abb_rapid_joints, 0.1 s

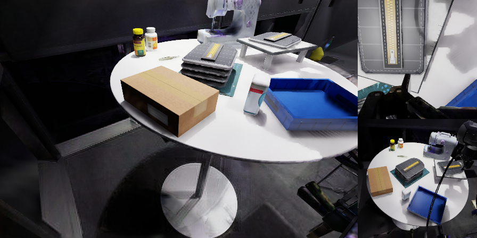R joints -21 24 -2 -90 1 113 -122, 625 -248 221, 0 0 -100, -98 -18 0, 88. Camera 289 508 273, 64 -44 -63, -54 -84 4
MoveAbsJ [-20.5,23.9,-1.6,-89.7,1.2,112.6,-121.7], vmax, fine, tool0;
g_MoveTo 87.6;

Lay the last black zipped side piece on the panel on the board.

Stop;
